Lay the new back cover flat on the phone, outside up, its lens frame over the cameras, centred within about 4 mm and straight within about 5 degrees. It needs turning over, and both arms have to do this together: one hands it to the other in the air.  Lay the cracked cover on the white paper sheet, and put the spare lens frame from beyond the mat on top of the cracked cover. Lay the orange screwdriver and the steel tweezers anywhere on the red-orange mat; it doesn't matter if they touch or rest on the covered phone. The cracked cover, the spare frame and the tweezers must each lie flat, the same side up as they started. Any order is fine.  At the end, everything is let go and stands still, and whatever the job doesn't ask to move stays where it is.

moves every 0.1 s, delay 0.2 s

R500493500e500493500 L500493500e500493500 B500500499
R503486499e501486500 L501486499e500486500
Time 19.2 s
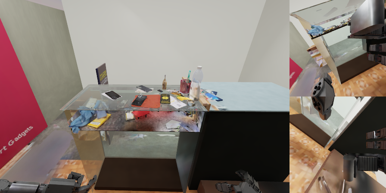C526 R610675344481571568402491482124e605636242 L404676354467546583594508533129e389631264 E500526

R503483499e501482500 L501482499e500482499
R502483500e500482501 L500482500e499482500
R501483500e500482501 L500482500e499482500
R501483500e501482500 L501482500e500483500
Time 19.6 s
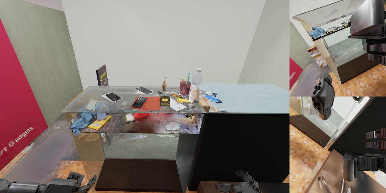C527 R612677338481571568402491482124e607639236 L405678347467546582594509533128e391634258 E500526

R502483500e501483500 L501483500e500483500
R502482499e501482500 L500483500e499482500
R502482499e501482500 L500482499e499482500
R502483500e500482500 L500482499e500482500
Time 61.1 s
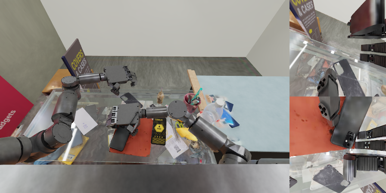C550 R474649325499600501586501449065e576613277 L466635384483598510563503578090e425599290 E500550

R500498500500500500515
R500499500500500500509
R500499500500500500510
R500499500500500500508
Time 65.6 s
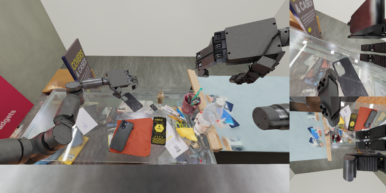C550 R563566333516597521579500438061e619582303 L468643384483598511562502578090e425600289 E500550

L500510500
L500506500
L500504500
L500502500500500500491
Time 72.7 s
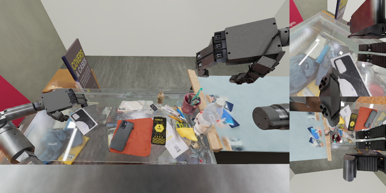C550 R563566333516597521579500438061e619582303 L401642348481598507550503587076e401622268 E500550

L549493500497499501505
L554496499497499501506
L555497499497499501500
L556497500497499501500
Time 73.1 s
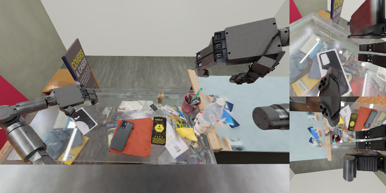C550 R563566333516597521578500438061e619582303 L419637348479598504548507587081e414621268 E500550

L556497500496499501500
L556497499496498501506
L556497499497498501506
L556497499497499501505
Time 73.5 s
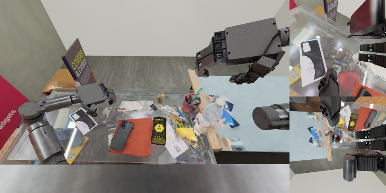C550 R563566333516597521578500438061e619582303 L440636349477597499547512587083e429618263 E500550

L556497499496499501500
L556497500496499502505
L556497500497499502500
L555498500497498501505e509491494
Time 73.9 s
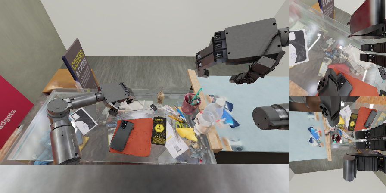C550 R563566333516597521578500438061e619582303 L468635349475597492544518588090e445610257 E500550

L554498499496498501500e504494499
L543503500
L535504501499500501500
L522505500
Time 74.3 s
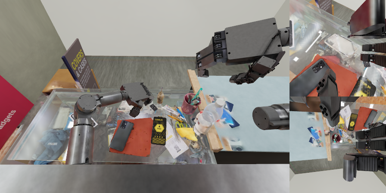C550 R563566333516597521578500438061e620582303 L492636348474595486542525587095e450606255 E500550

L511505501e487509506
L504503501e485511507
L499501501
hold
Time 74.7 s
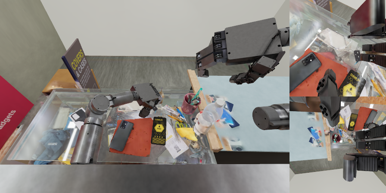C550 R563566333516597521578500438061e620582303 L501638348474595484542526587095e451605256 E500550

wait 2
L499502501
L499506501
L499510501
L499513502501499501500e483512505
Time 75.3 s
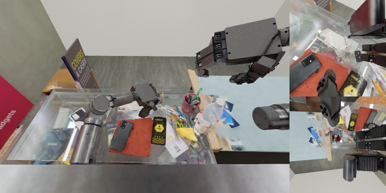C550 R563566333516597521578500438061e620582303 L500638348474595485542526587095e449606256 E500550

L499514502e481513505
L498514502
L499510501
L500506500
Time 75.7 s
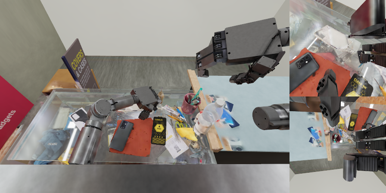C550 R563566333516597521578500438061e619582303 L500644349473595485541525588095e444610257 E500550

L500503500
L500502500e493503503
L498501502500502500500e491503507
L496501505
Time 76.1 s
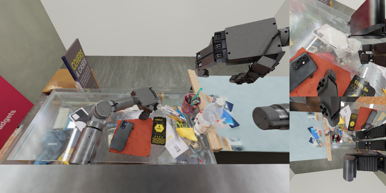C550 R563566333516597521578500438061e619582303 L500646349473595486541525588095e442610257 E500550

L493500509500504500500
L490500512500506500500
L488500516500507501500
L488499519501508501500
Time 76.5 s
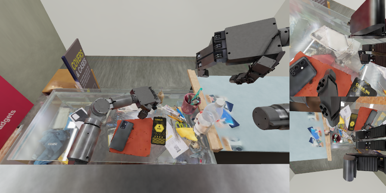C550 R563566333516597521578500438061e619582303 L498646352473595487546524586095e439611262 E500550

L490499522501508501500
L492499522501508501500
L493498522501506501500
L494498523501505501500
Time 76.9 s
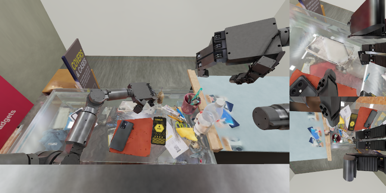C550 R563566333516597521578500438061e620582303 L494646359471595491555524580095e434609272 E500550

L493499523501503501500
L491498521500501500500
L488498519
L485499517
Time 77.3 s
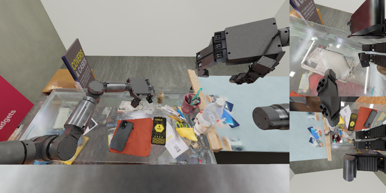C550 R563566333516597521578500438061e620582303 L491647370468595495561524576095e430601284 E500550

L485500513
L485500509
L489499505
L493500503
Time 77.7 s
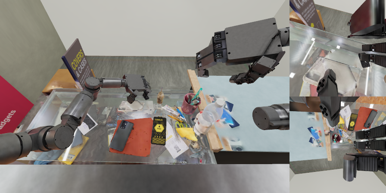C550 R563566333516597521578500438061e620582303 L485647376468595496561524576095e428597289 E500550

L496500502
hold
hold
hold
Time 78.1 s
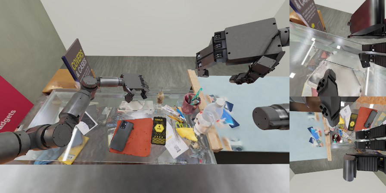C550 R563566333516597521578500438061e620582303 L482647377468595495560524576095e426596291 E500550

L496500500
L491500500
L482500500
L475500500
L469500501
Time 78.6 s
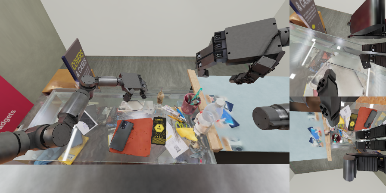C550 R563566333516597521578500438061e620582303 L479646378468595496561524576095e424597291 E500550

L464500501499501501500
L462501501
L463500501
L463500498
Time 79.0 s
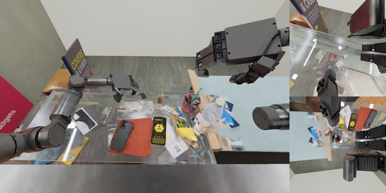C550 R563566333516597521578500438061e620582303 L465647378467594496561525575096e417600291 E500550

L463500497
L465500492
L467500488
L471502481
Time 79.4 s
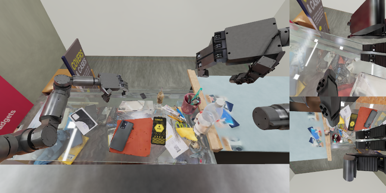C550 R563566333516597521578500438061e620582303 L449646377467594496561525575096e409603290 E500550

L474501477
L479501471
L483501468499501500500
L487502466499503500500
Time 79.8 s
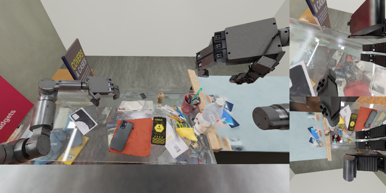C550 R563566333516597521578500438061e620582303 L437646368467594496561525575096e402610284 E500550

L489501465499503500500
L491501464499505500500e497513480
L492501463499507500500e497510483
L494501463498510499500
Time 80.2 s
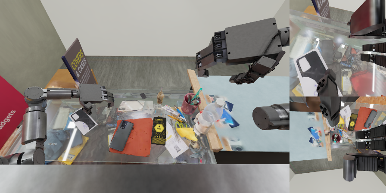C550 R563566333516597521578500438061e620582303 L431646353467594496564526572096e398617274 E500550

L495501463498512499500
L495500464498513499500
L495500463498515499500
L496500463499515500500
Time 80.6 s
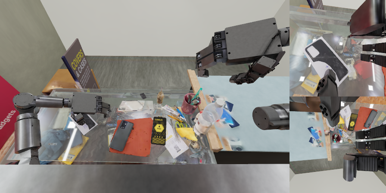C550 R563566333516597521578500438061e620582303 L429646337468595499575526561096e395620268 E500550

L497500463500515500500
L498500463499515500500
L498500463499515500500
L499500463500514500500e478501485
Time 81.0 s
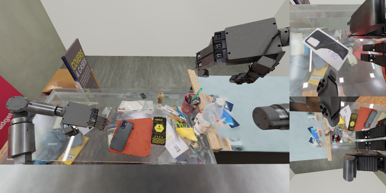C550 R563566333516597521578500438061e620582303 L427646321469595506587526542096e390622264 E500550

L499500462500514500500e474499483
L498500467500513500500
L499500472499511500500
L500500481500508500500e482496492
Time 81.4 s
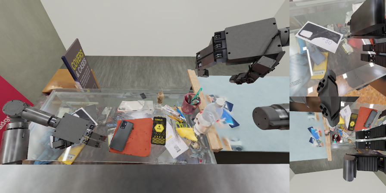C550 R563568332516597520578500438061e620585302 L427649307470595512594526524096e383624259 E500550

L500500488500505500500e478494493
L499500494
hold
hold
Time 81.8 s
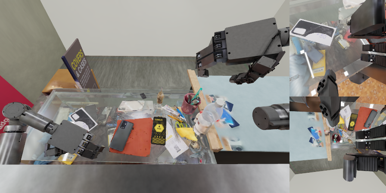C550 R563568332516597520578500438061e620585302 L427649298472595515596526511096e377623256 E500550

hold
L501494502
L501487505
L507482516501497500500e493491516
L512479525501495500500e495489521
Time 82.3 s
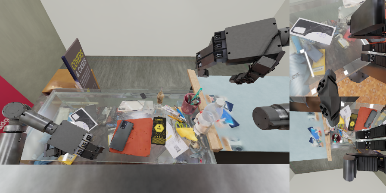C550 R563568332516597520578500438061e620585302 L427648298472595514596527511096e376622257 E500550

L521483537502492500500
L531487546502488500500
L537492551502486500500
L540497554502485501500
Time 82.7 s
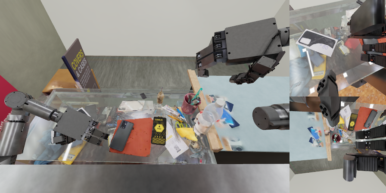C550 R563566333516597521578500438061e620582303 L434638311470595512594527522096e378617266 E500550

L541498554502484501500
L541497554502484500500
L541498554502485500500
L541498554502485501500
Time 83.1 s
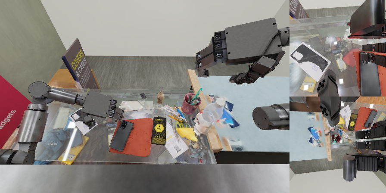C550 R563566333516597521578500438061e620582303 L451637334467594507586527544096e392614276 E500550

L541497554502484501500
L541497555502484500500
L537501549502486500500
L533504542502488500500
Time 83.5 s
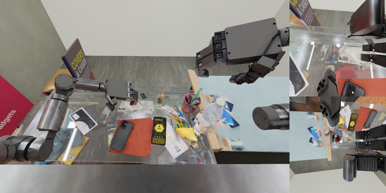C550 R563566333516597521578500438061e620582303 L468637358465594500572527564096e407607285 E500550

L523509529501491500500
L515511520500494500500
L508511510e513492502
L502509502
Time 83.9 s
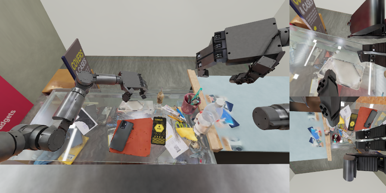C550 R563568332516597520578500438061e620585302 L481643373465594496561526575096e419601290 E500550

L501505499
hold
hold
hold
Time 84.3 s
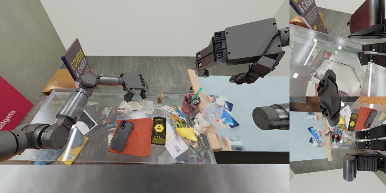C550 R563568332516597520578500438061e620585302 L482646375465593496560526576096e422600290 E500550

L500500500
L500502501
L500504500499500499500
L501505500
L501505500
L500504500
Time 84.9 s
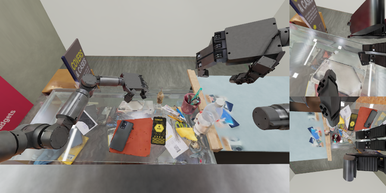C550 R563568332516597520578500438061e620585302 L482647375465594495560526575096e422600290 E500550

L500503500
L501502500
L497501500
L494500501
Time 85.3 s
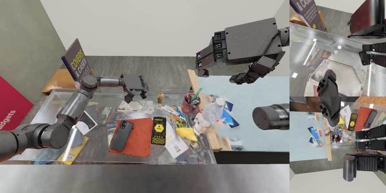C550 R563568332516597520578500438061e620585302 L482648376466594495560526575096e422600291 E500550

L488501502
L483500502
L478500501
L475500501
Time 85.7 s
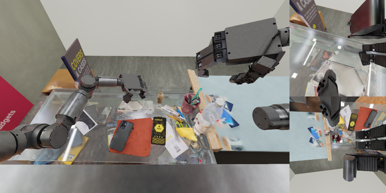C550 R563568332516597520578500438061e620585302 L479648376466594495561526575096e421600291 E500550

L474501501
L475501500
L474500500
L474500500499500501500
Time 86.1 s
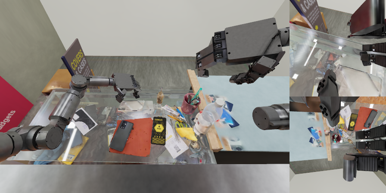C550 R563568332516597520578500438061e620585302 L468648377466594496561525575096e415603290 E500550

L475500500
L474500499
L474500498
L475501496
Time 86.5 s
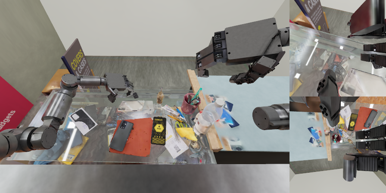C550 R563568332516597520578500438061e620585302 L457648376466594495560527575098e409604290 E500550

L478500495
L481500495
L487501497
L491501498
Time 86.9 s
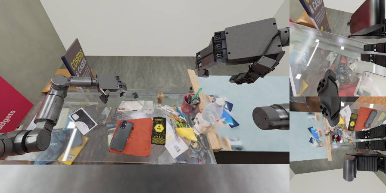C550 R563568332516597520578500438061e620585302 L447648375465594495560526575098e403606289 E500550

L496500499
hold
hold
hold
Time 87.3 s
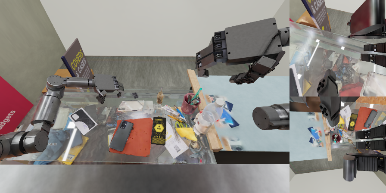C550 R563568332516597520578500438061e620585302 L444648374465594495560526575098e401607288 E500550

L500497500
L501494500
L509492501502500501500
L517491502503501501500
L529493503505501500500
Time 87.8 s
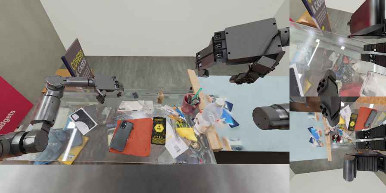C550 R563568332516597520578500438061e620585302 L444647374465593495560527575098e402607288 E500550

L539495504508501500500
L541499504508502501500
L540504503507502501500
L531506502505501500500
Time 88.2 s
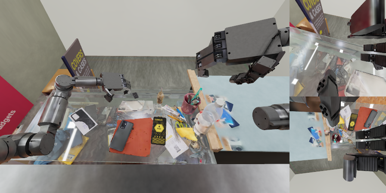C550 R563568332516597520578500438061e620585302 L457645376464593504561520577098e408608287 E500550

L522507501503501500500
L511507501
L503507500
L501505500
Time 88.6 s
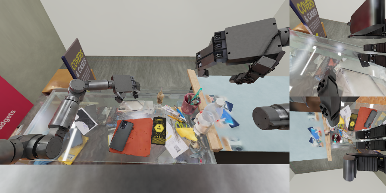C550 R563568332516597520578500438061e620585302 L469648377463592512562516577098e415608285 E500550

L501502500
L498501500
L495500500
L490500500
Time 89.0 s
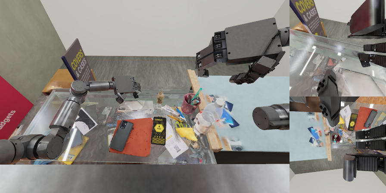C550 R563568332516597520578500438061e620585302 L470649377463592512562515577097e415608285 E500550

L487500500
L484501500
L481501499
L480500499
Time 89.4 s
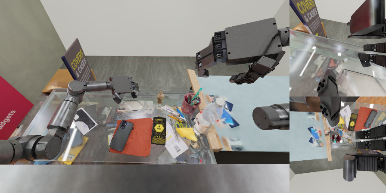C550 R563568332516597520578500438061e620585302 L466649377463592512563515576098e413609285 E500550

L480500500
L480501499
L480501498e494504496
L481500498e495504496
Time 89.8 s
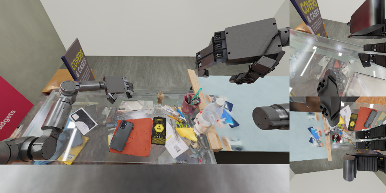C550 R563568332516597520578500438061e620585302 L457649377464592512563515577098e408611284 E500550

L481500497
L483501496
L486501496
L490500497
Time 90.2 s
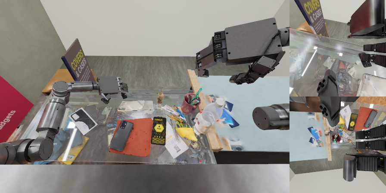C550 R563568332516597520578500438061e620585302 L449649376464592512563515577098e405612283 E500550

L493500498
L497500499
hold
hold
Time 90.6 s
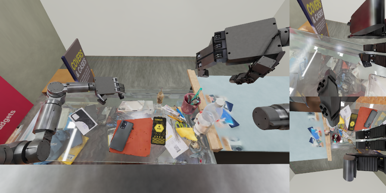C550 R563568332516597520578500438061e620585302 L445649375463592513563514577098e403613282 E500550

hold
L498500498
L495500497
L491500495
L487501492
L485501489
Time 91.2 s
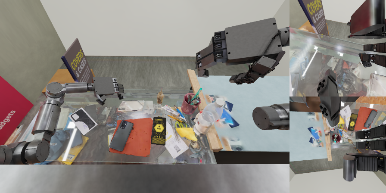C550 R563568332516597520578500438061e620585302 L444649374463592513563514576098e402614281 E500550

L484501486499501499500
L485501484498502499500
L487501483498502499500
L489501481498504498500
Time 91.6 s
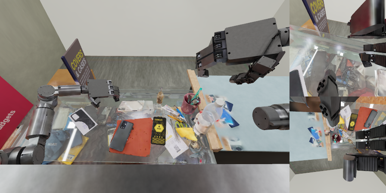C550 R563568332516597520578500438061e620585302 L437649369464593512564514576098e397616278 E500550

L490501479498505498500
L492501479498506499500
L493501479498507499500
L494500478498508499500
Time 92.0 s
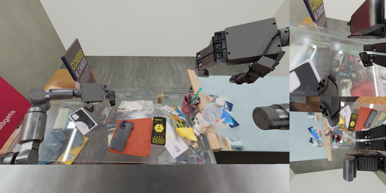C550 R563568332516597520578500438061e620585302 L432649361467594512569515571098e392618275 E500550

L495500478498509499500
L495501478498509500500
L495501478499510500500
L496500478499511500500
